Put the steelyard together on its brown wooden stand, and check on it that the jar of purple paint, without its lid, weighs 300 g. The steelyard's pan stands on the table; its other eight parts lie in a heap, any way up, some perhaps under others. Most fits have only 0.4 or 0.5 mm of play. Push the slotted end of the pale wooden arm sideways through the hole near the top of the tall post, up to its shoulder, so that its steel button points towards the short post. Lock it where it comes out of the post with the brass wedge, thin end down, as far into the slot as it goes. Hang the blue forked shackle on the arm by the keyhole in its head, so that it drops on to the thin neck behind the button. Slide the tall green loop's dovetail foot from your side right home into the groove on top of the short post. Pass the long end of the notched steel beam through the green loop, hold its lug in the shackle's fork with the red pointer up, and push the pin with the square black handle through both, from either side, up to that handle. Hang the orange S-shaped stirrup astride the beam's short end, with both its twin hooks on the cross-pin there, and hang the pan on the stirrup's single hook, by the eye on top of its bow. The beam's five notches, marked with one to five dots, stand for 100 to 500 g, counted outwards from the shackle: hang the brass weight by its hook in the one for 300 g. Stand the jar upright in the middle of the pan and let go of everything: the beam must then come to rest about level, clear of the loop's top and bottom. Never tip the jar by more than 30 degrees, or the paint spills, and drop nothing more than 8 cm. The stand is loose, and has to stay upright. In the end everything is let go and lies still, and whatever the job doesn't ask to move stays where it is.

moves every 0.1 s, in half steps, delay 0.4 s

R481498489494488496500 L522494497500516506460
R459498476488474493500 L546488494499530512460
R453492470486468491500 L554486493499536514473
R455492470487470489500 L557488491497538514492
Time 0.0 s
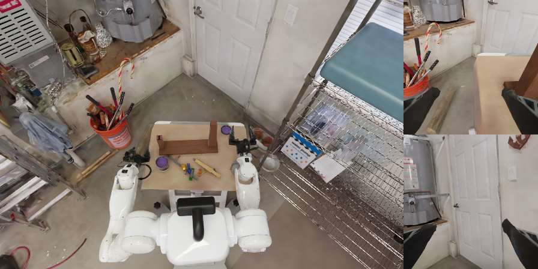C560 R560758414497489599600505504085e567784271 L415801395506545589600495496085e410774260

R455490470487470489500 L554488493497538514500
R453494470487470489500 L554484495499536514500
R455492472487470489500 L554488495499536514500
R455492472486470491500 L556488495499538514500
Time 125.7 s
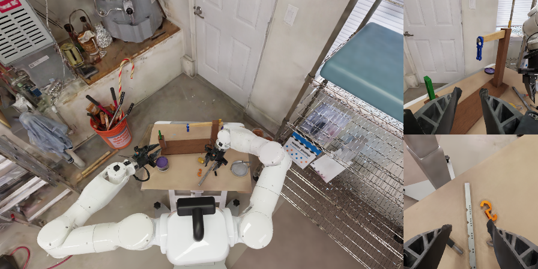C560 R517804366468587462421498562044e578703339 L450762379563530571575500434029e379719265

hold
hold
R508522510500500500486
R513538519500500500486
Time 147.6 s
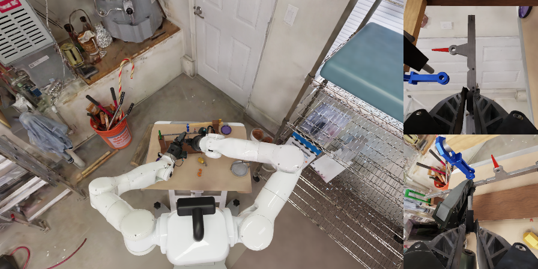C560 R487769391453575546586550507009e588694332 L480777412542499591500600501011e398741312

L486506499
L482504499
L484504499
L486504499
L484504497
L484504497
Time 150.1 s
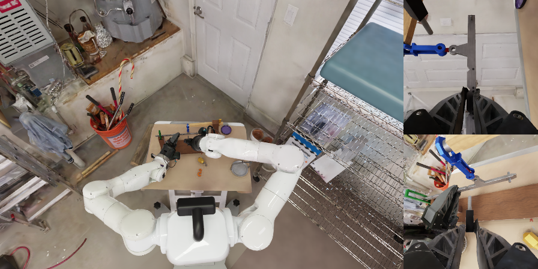C560 R487769391453575546586550507009e588694332 L470779411542499591500600501011e393739307

L500480500
L500480502
L500480502
L500486502
L498492502
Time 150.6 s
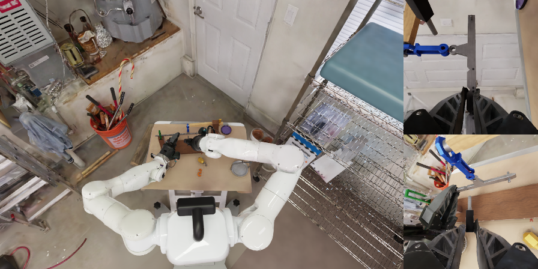C560 R487769391453575546586550507009e588694332 L470777411542499591500600500011e393739307

L498496502
L498496502
L498496502
L498496502
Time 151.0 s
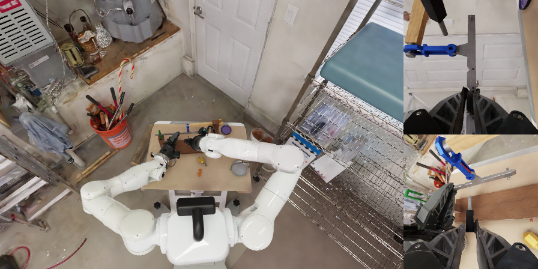C560 R487769391453575546586550507009e588694332 L470775411542499591500600501011e392738307

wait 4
R500500508 L502498500
R499502516
R497502518
R497502512502500500492e504524506
R498500510e506528506
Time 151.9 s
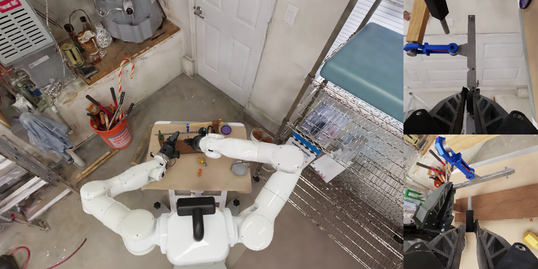C560 R487769392453575546586550507009e588694332 L470775411542499591500600501011e392737307

R496500510
R495498514
R498500510
R496500502e502514502
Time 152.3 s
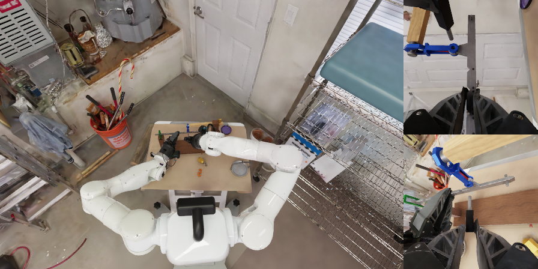C560 R488769395453575546587549507009e588696333 L470774411542499591500600501011e392737307

R496500500e502514502
hold
hold
hold
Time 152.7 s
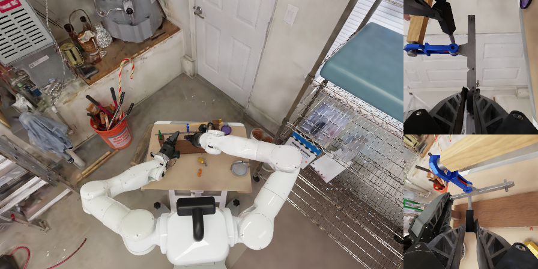C560 R487769397453575547587549507009e588698333 L470774411542499591500600501011e392737307

R498498504500498500492
R498500510500496500492
R498500508
hold
R498502498
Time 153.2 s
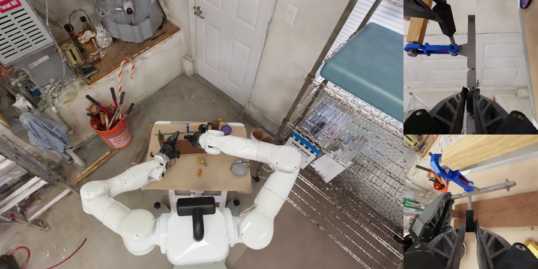C560 R487769397453575546587550507009e588699334 L470774411542499591500600501011e392737307

R498502498
hold
hold
hold
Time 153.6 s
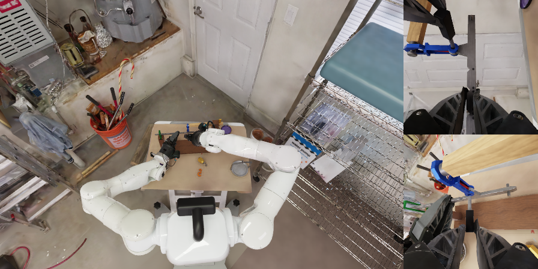C560 R487769398452575546586550509009e588699334 L470774411542499591500600501011e392737307

hold
R498500500
R498498502
R500498506
R500498510
R497498512e500518504
R497500512e500520504
R502500508
R504498506 L504500496
R504500506 L504500496
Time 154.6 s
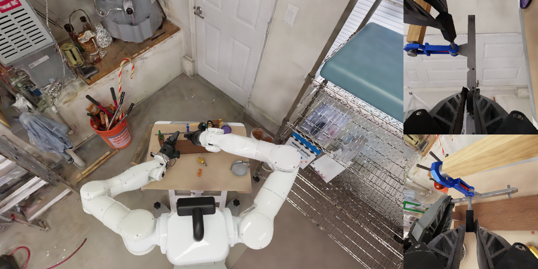C560 R487769399452575546587549509009e587700334 L470774411541499591500600501011e392737307

R506500506 L504500496
R506500506 L504500496
R504498506 L504500496
R504498506 L504500496
R506500506 L504500496
R506498506 L504500496
R506498506 L504500496
R506498506 L504500498
R506500506 L504500498
R506500508 L504500496
R506500508e504516500 L504500498
R504500508e504518500 L504500498
R504500506 L504500498
R504500506 L504500498
R504498506 L504500498
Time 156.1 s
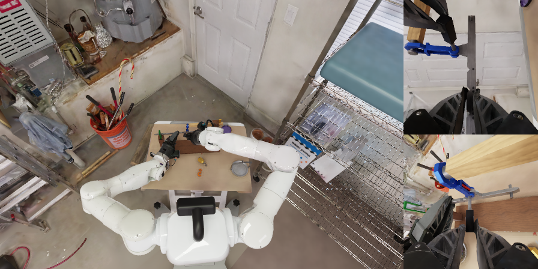C560 R486769400452575545586550509009e587702335 L469774411541499591500600501011e392737307

R504498506 L504500498
R504498506 L504500498
R504498506 L504500498
R506498506
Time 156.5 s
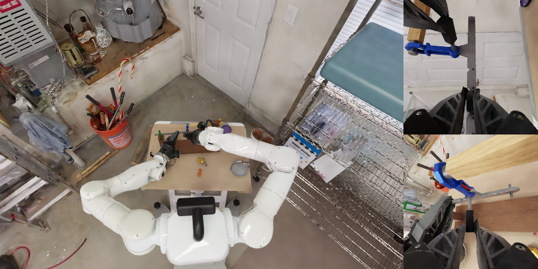C560 R486769400452575545586550509009e587704335 L469774411541499591500600501011e392737307

R506498506e504512500
R504498506e504512500
R504498506
R504500506
R504500506
R504498506
R504498506
R504498506
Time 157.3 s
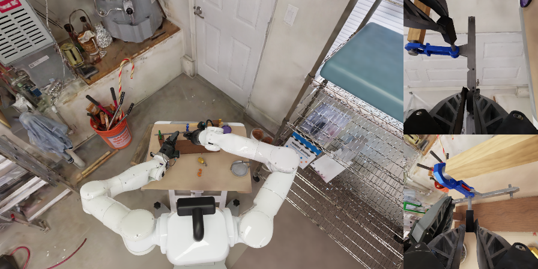C560 R486769400452575545586549509009e588706335 L470774411541499591500600501011e392737307

R504498506
R504496506
R502496508
R502498508
R502500508
R500502504
R502502504
R504502504
R506500504
R506500504e506512498
R506498504e504512498
R506496504
R504498504
R502500504
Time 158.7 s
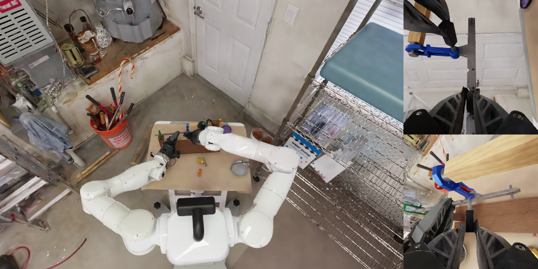C560 R486769400452575545586550509009e588706335 L470774411542499591500600501011e392737307

R502498504
R502498504
R502498504
R502498504
R502498504
R502498504
R502498504
R502498504
R502500498500498500492
R502500492498496500492
R503500488498494500492
R502500490
R502500494 L496500502
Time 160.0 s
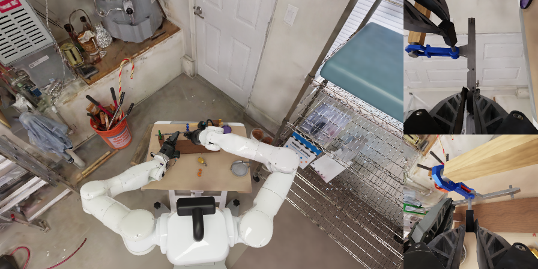C560 R486769400452575545586549509009e588707335 L470774411542499591500600501011e392737307

L496500500
L496500500
R504498502
R504498502 L496500502
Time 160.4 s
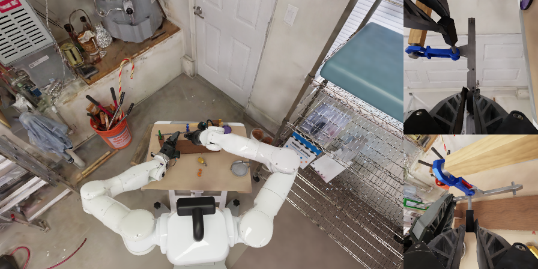C560 R486769399451576543586550512009e589707335 L471774411542499591501600501011e392737307

hold
hold
hold
hold
hold
